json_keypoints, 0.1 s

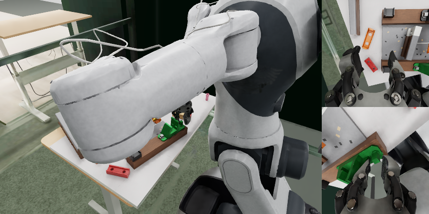R 201 6 76, -2 1 -100, -75 -66 1, 23. L 391 286 216, 49 -13 -86, -25 -97 0, 55. Camera -114 660 698, 44 -67 -60, -83 -55 0
{"right": {"points": [203.5, 5.0, 196.2, 217.7, 20.2, 76.1, 185.1, -8.5, 76.5]}, "left": {"points": [332.7, 301.4, 319.8, 381.7, 250.2, 215.9, 400.7, 322.4, 216.1]}}

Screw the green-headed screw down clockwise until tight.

{"right": {"points": [206.4, 2.9, 195.0, 219.7, 20.3, 75.0, 191.7, -13.9, 75.1]}, "left": {"points": [332.8, 301.3, 319.8, 381.8, 250.2, 215.9, 400.7, 322.7, 216.2]}}
